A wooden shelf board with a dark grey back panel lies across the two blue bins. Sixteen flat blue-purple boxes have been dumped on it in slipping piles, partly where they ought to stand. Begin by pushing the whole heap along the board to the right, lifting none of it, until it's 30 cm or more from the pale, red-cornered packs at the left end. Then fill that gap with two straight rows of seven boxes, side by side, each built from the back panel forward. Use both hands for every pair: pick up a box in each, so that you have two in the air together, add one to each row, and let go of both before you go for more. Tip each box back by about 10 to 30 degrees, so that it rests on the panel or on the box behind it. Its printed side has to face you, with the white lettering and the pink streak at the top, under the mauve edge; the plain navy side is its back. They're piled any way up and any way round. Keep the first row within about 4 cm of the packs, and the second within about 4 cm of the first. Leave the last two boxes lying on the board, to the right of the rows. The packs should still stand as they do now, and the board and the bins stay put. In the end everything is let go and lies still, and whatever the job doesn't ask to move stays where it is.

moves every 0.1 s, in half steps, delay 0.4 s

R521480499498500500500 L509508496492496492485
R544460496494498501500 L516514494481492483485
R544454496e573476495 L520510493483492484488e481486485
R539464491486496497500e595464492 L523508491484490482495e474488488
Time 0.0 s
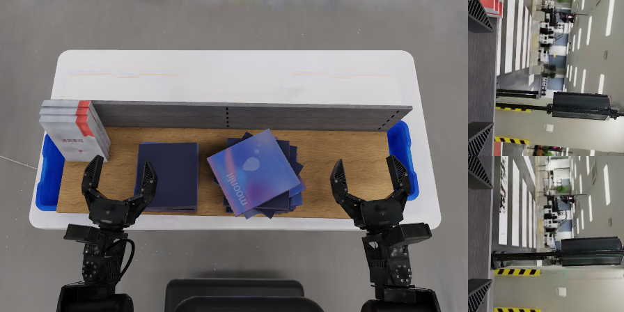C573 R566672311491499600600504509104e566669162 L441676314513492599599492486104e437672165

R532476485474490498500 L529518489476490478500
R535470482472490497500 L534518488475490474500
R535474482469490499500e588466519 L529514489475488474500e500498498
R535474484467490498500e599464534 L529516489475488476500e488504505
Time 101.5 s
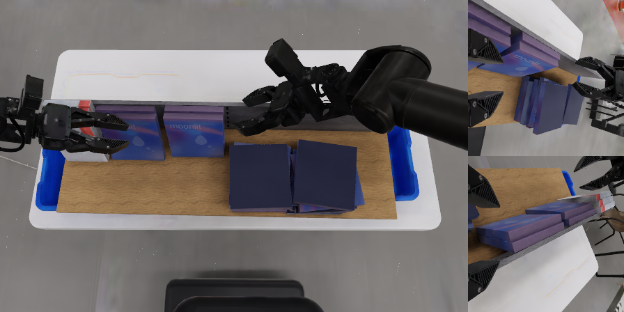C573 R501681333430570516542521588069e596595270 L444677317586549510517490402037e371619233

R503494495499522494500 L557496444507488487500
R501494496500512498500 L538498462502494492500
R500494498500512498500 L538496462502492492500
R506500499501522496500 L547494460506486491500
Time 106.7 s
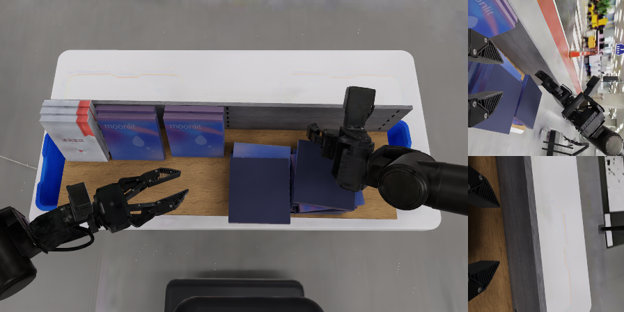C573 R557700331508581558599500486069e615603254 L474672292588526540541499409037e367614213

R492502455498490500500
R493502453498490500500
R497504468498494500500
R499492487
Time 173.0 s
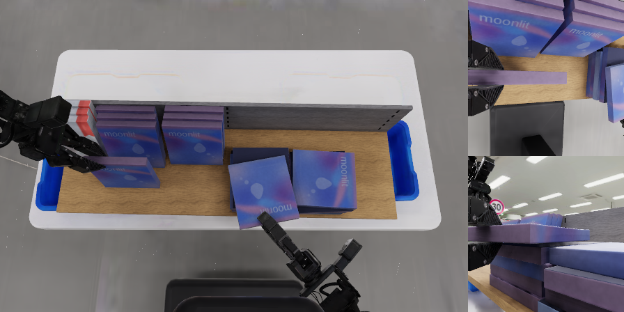C573 R515704279431500572499600499018e619651215 L424686307550586488497488401018e370617233

R541494510504466499490
R526496510504482499490
R522498511502484499490
R521500499500480500490
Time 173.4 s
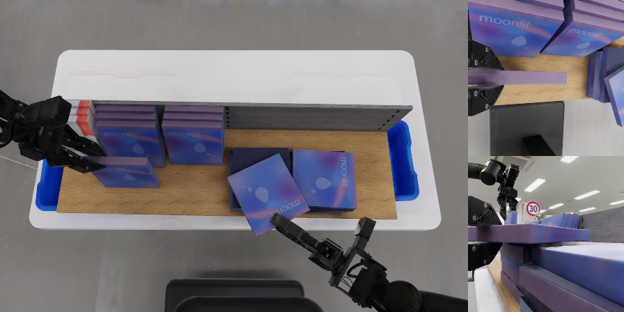C573 R523704277413499549499600499018e624639218 L424686307550586488497488401018e370617233

R526500510504482499490
R515498508502488499490
R509500506502490500490
R507504504502490500490
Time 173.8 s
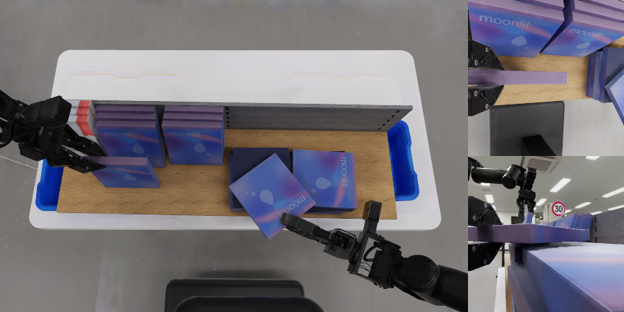C573 R528704278407500536499600500018e625636221 L424686307550586488497488401018e370617233

R511506505500488500490
R511504505500488500490
R508504508502492500490
R503500505
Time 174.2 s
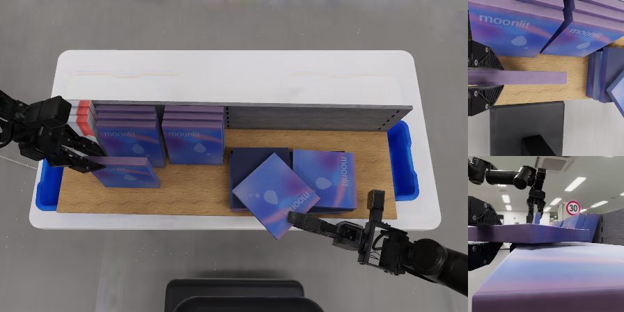C573 R530705278404500528500600500018e624637224 L424686307550586488497488401018e370617233

hold
hold
hold
R500500500500500500521
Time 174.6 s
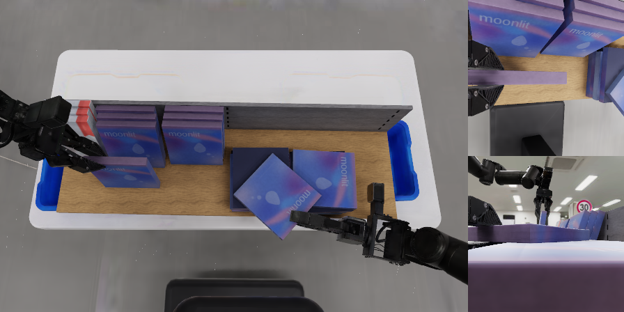C573 R531706279403499524499600500018e624638225 L424686307550586488497488401018e370617233

R500500500500500500521
R500500500500500500518
R500500500500500500507
hold
hold
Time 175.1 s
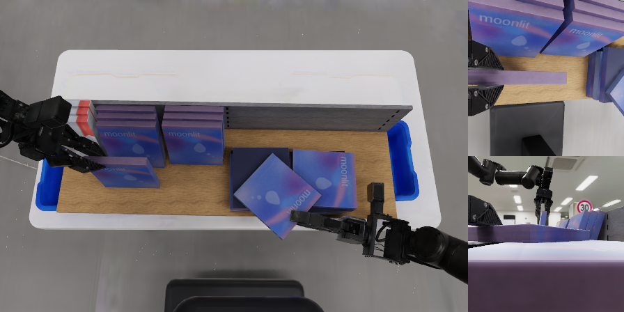C573 R531706279403499524499600500032e624638225 L424686307550586488497488401018e370617233

hold
hold
R526500494
R553500486
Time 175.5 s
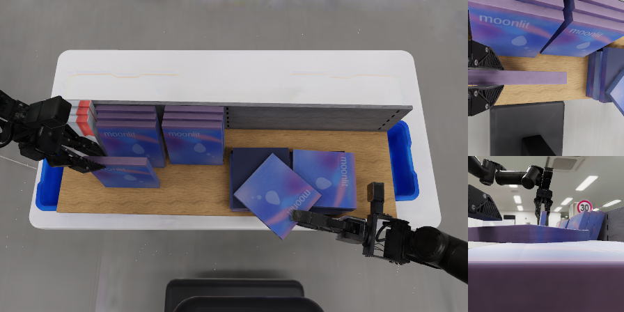C573 R531706279403499524499600500036e624637225 L424686307550586488497488401018e370617233

R555506484499508498500
R539508483499516498500
R512506476498524500500
R493504476498532500500
R485504470496534501500
R485504468495536503500
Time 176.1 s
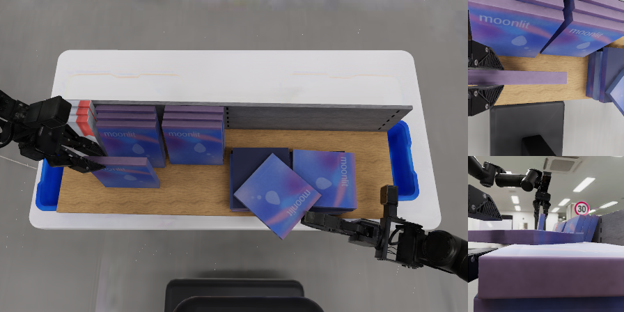C573 R540705277404499529499600502036e625634222 L424686307550586488497488401018e370617233

R485506470496536501500
R483506469496534501500
R482504471495534503500
R480504471495536503500
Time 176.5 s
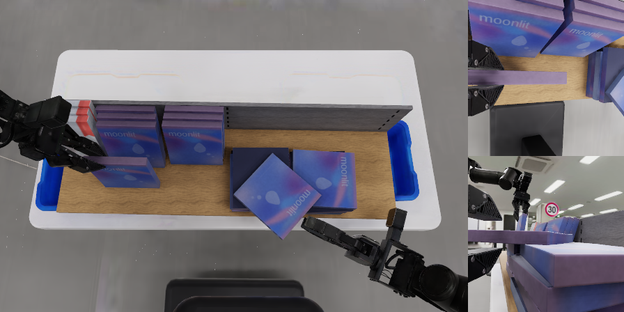C573 R539705275415498552500600503036e627633216 L424686307550586488497488401018e370617233

R480504471495536503500
R478504470495534503500
R480504471495534503500
R480504471495536503500e460572453
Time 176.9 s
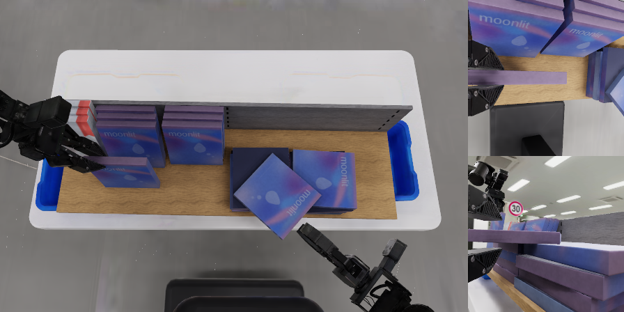C573 R537705272431498573501600503036e625638211 L424686307550586488497488401018e370617233

R485504478497522503500e471546464
R488504483497518503500
R494502490500522500500
R487502485498522501500
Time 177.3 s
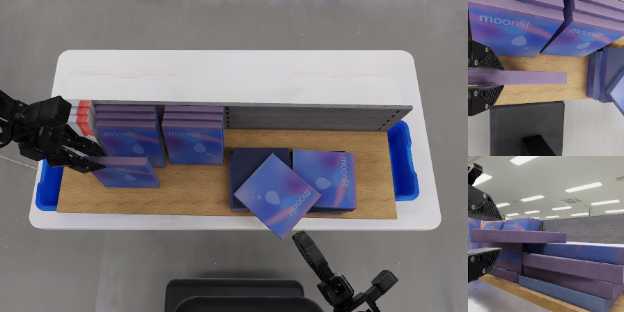C573 R533705267453499588500600501036e619650206 L424686307550586488497488401018e370617233

R489502485498522501500
R489502485498522501500
R489504485498524501500
R492504490498516500500e462526460
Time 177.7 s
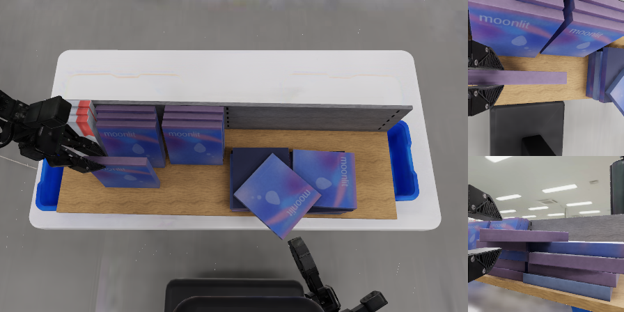C573 R532706265465499594500600501036e613658200 L424686307550586488497488401018e370617233

R495502495e484508473
R501504494
R499504496
R500504498
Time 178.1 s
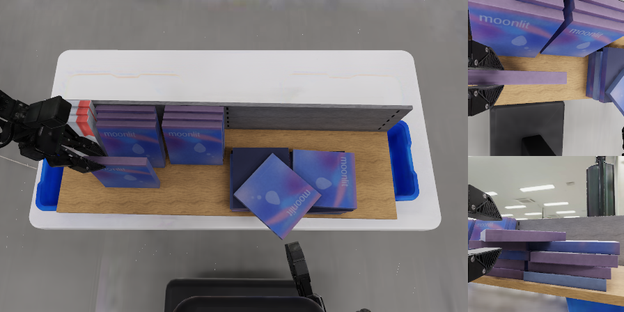C573 R530705263479499598499600501036e606665195 L424686307550586488497488401018e370617233

hold
hold
hold
R509500525500508500500
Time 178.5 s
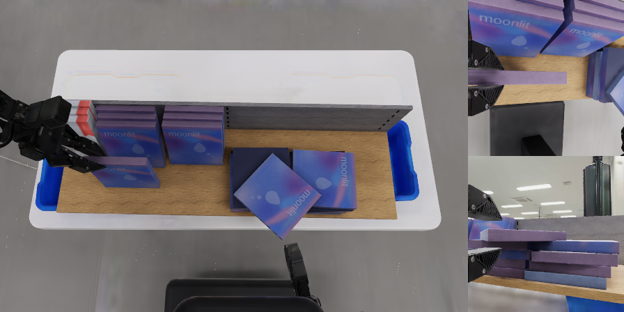C573 R530706263480500598500600500036e604666193 L424686307550586488497488401018e370617233

R514500544500516500500
R512494544501516502500
R503496538501508502500e486510490
R500498535e490506491
R502500527
R500498516
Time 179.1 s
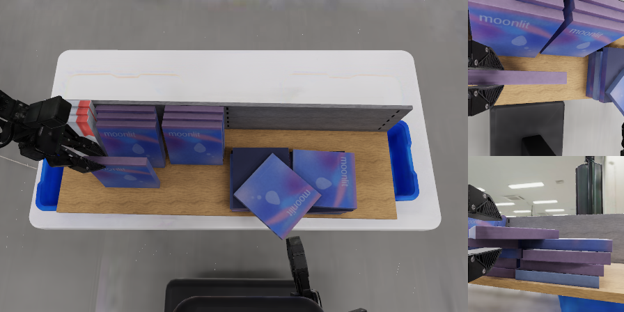C573 R532706269487500599500600500036e602668193 L424686307550586488497488401018e370617233

R498498516
R498498516
R498498518e492504490
R498498518e491504487
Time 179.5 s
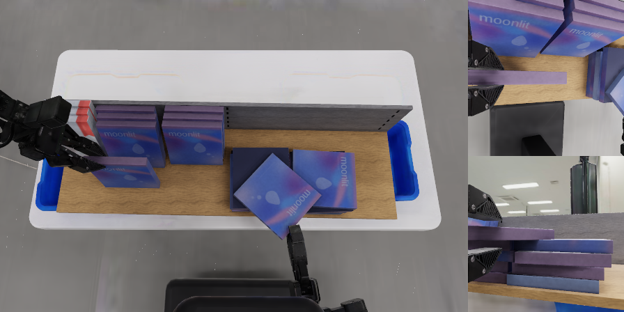C573 R532706274488500599500600500036e600669193 L424686307550586488497488401018e370617233

R503502515
R501500515
R498498510
R499498504
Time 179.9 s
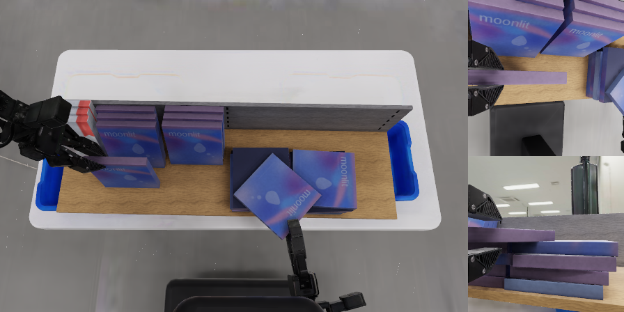C573 R532706277488500599499600500036e600669193 L424686307550586488497488401018e370617233

hold
hold
R500500500500502500463
R500500500500502500463
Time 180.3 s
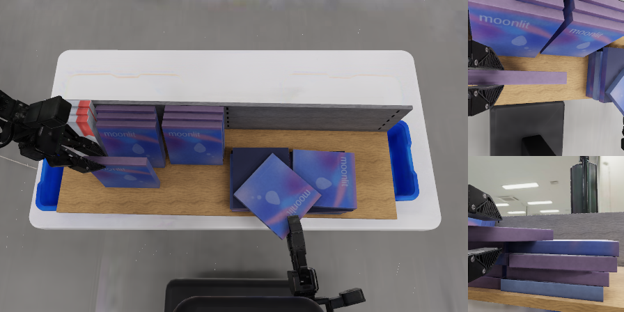C573 R532706279488500599499600500036e600670193 L424686307550586488497488401018e370617233

R500500500500500500472
R500500500500500500482
R500500500500500500482
R500500500500500500482
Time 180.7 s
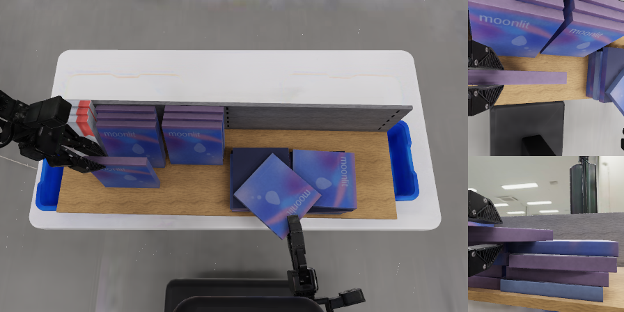C573 R532706279489500599499600500018e600670193 L424686307550586488497488401018e370617233

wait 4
R498474501500498498490
R495450503503496495490
R484442506507488489490
R477450511508480485490e526482512
R472458514511476480490e532474512
R475466517512476476490
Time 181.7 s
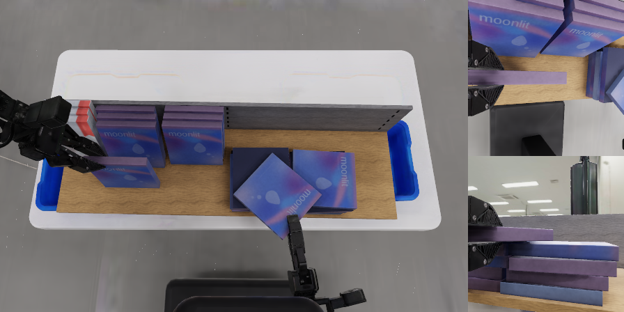C573 R532701279488500599502600501018e601669194 L424686307550586488497488401018e370617233

R473466518512472474490
R471464518512472474490
R471462518512472474490
R469462517512472476490
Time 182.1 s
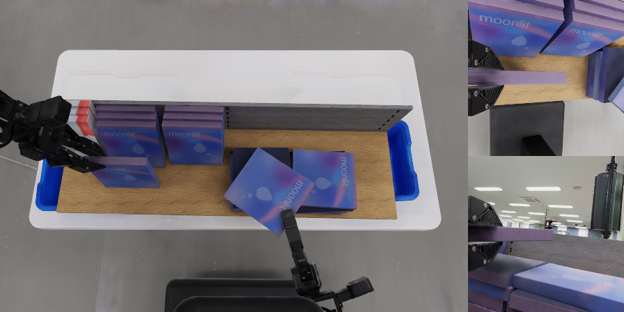C573 R525693282469497595517598509018e608664199 L424686307550586488497488401018e370617233

R471462518514472477490
R471462520514472477490
R472466522514474475490
R474466523514474475490
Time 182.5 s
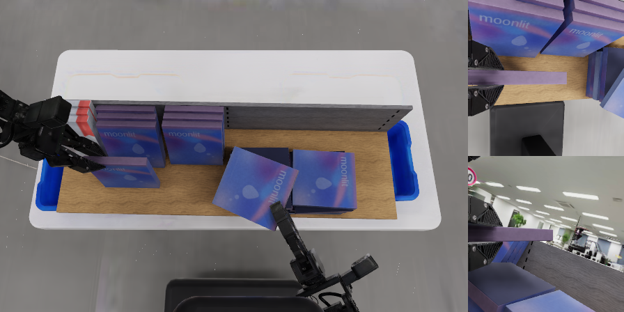C573 R518687284450498586532593520018e615656206 L424686307550586488497488401018e370617233

R473472520514474477490
R472476522514474477490
R472480522514472477490
R474478523514472477490
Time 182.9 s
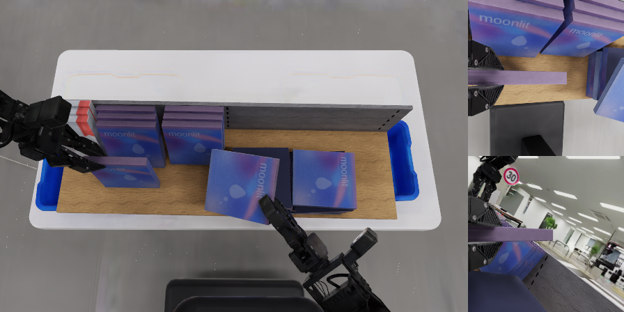C573 R512683287433503575542584535018e621647213 L424686307550586488497488401018e370617233

R474476525516474477490
R472476524516474477490
R470478522514474477490
R470476522514472477490
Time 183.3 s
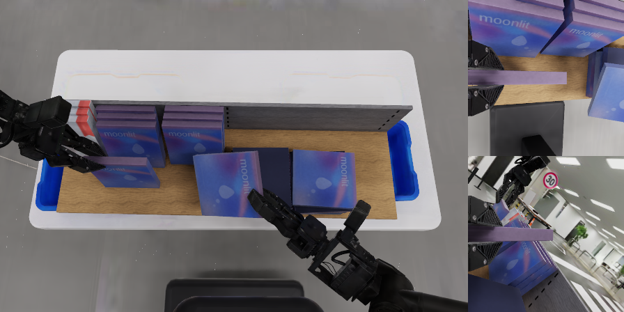C573 R506681290421511560548573550018e624640218 L424686307550586488497488401018e370617233

R470476524516472477490
R471474526516474477490e489502536
R469478526514474477490e486508542
R469478526514474477490
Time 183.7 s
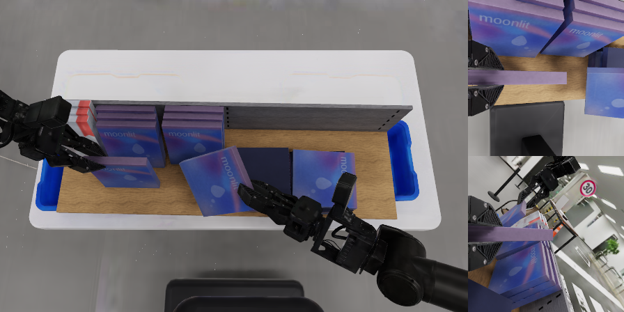C573 R500680293413522544548560564018e624636225 L424686307550586488497488401018e370617233

R467482525516472477490
R467484525515472479490
R467490525513474479490
R467494525514474477490
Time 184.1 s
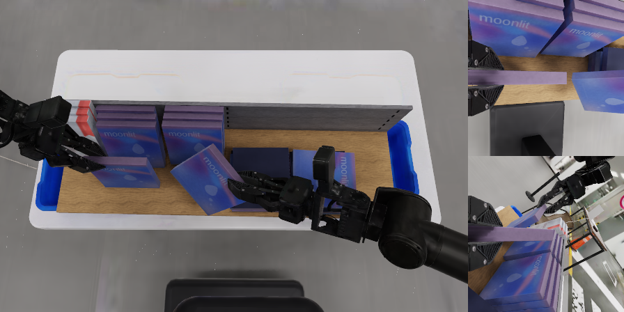C573 R495679295411534531545547576018e622636233 L424686307550586488497488401018e370617233

R466498523514472477490
R466504521514472477490
R467506519512472476490
R467506519512472476490
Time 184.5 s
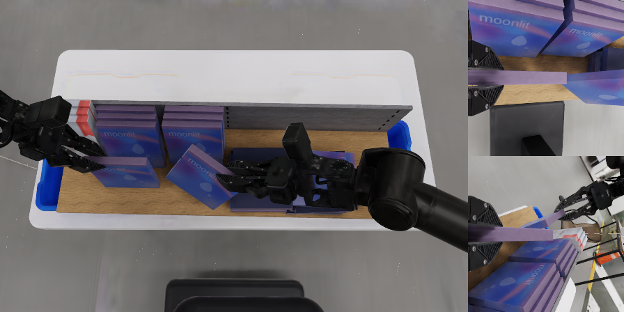C573 R489679299414548517535534587018e615637246 L424686307550586488497488401018e370617233

R478500513507484487490
R481500512507486489490
R483508510506484485490
R477504511508484485490
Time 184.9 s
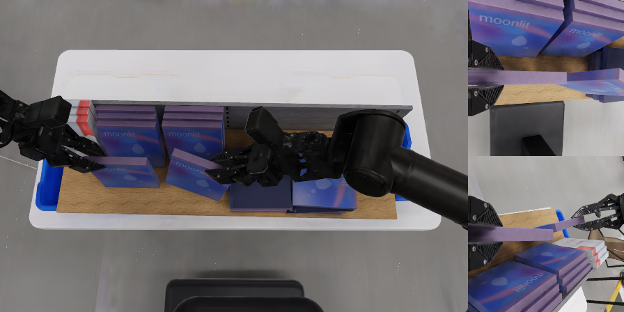C573 R483682303422562504521520596018e604635261 L424686307550586488497488401018e370617233

R486500507504490493490
R489500504503492495490
R490504506504490491490
R486504505505488489490
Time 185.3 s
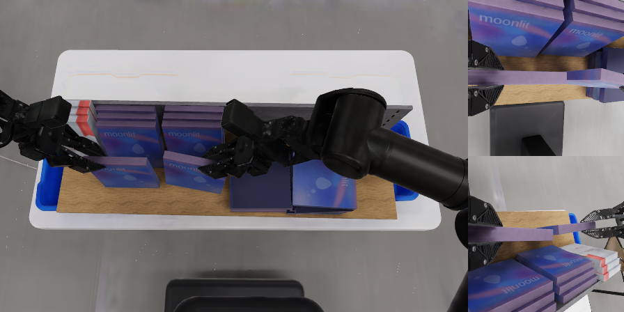C573 R479683305428569499513515598018e597632268 L424686307550586488497488401018e370617233

R486502509504488491490e466492523
R486502507504488491490e468492521
R488500505503494495490
R493498502
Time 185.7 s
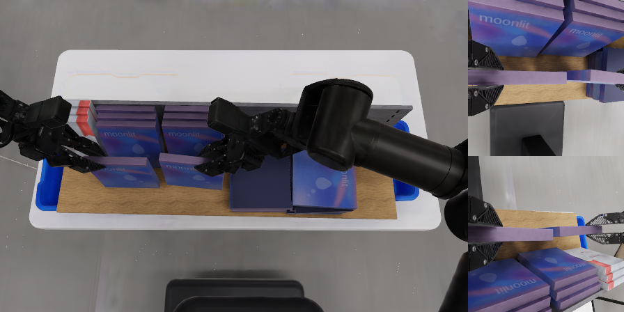C573 R478684305432573496508512599018e593630272 L424686307550586488497488401018e370617233

hold
hold
hold
R500508516 L500510516
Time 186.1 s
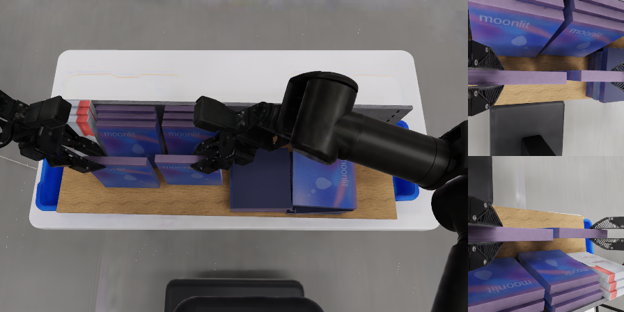C573 R476685306435576494503510599018e588629275 L424686307550586488497488401018e371617234

R501516531 L501518531
R501518529 L504518528
R499514522 L501516521
R500512518 L502514519
R500512516 L502514517
R499510512 L501510513
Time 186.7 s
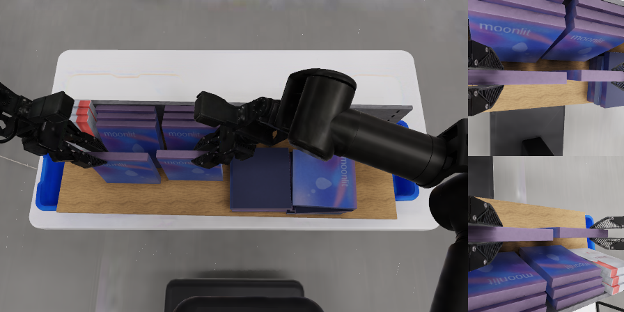C573 R476688311435576494503510599018e587629275 L424689312550586489497489401018e372619238

R499506506 L501506506
R499506506 L501508506
R498508508 L502510509
R500510508 L502512509
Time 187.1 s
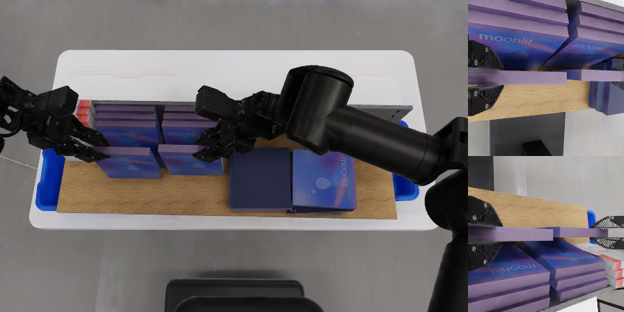C573 R476690315435576495503510599018e586629276 L424691315550586489497488401018e373620241

R499510504 L502512509
R500506502 L503512505
L501510502
L501510502
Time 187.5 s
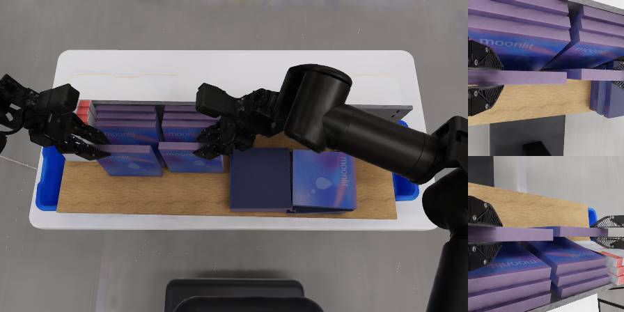C573 R476691316435576495503510599018e585629276 L424692316550586488497488401018e374621242

L501510502
L501510502
L502510500
L502510500
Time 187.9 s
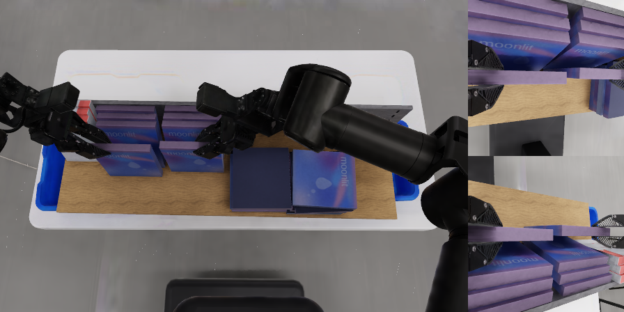C573 R476692316435576494503510599018e585630276 L425692317550585488497488401018e374621242

L501510502
L501510502
L502510500
L502510500
L501510502
L502510500
R500500500500500500514 L500508500501500502514
R500500500500500500508 L500504498501500502507
R502498507494500501506 L499500504493500502505
R507496514490500500500 L495496511487500501500
R509494523488502499500 L497494522488500499500
R507494520488500499500 L493494521487498501500
R512490519490500500500 L492490523489498502500
